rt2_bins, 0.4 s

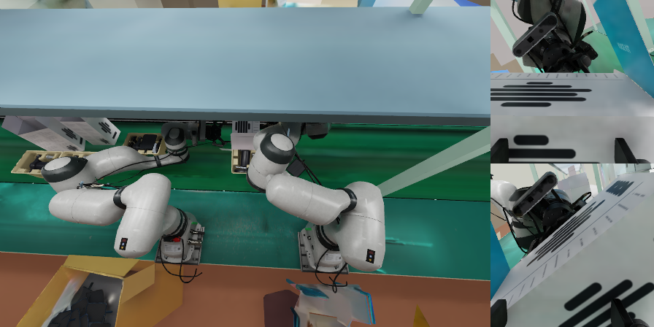R 480 -29 162, -7 98 -18, 97 2 -25, 89. L 471 115 163, 9 -99 -15, -90 -1 -44, 89. Camera -100 -1 923, 46 4 -89, 5 -100 -2

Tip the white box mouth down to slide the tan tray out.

0 150 129 97 124 176 127 1 151 129 98 125 177 128 0
